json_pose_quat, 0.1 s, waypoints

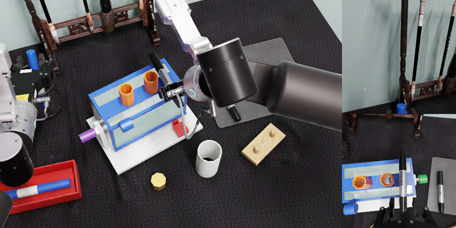R 519 -76 169, 53 10 -84, 16 -99 -2, 33. L 690 185 125, 95 -19 -25, -19 -98 0, 37. Camera 119 59 840, 46 -14 -88, -29 -96 0
{"right": {"position": [0.519, -0.076, 0.169], "rotation": [0.031, -0.957, -0.073, -0.279], "gripper": 0.033}, "left": {"position": [0.690, 0.185, 0.125], "rotation": [0.060, 0.787, -0.077, 0.610], "gripper": 0.037}}

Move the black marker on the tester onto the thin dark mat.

{"right": {"position": [0.530, -0.074, 0.144], "rotation": [0.030, -0.958, -0.076, -0.273], "gripper": 0.034}, "left": {"position": [0.690, 0.185, 0.126], "rotation": [0.059, 0.786, -0.077, 0.610], "gripper": 0.042}}
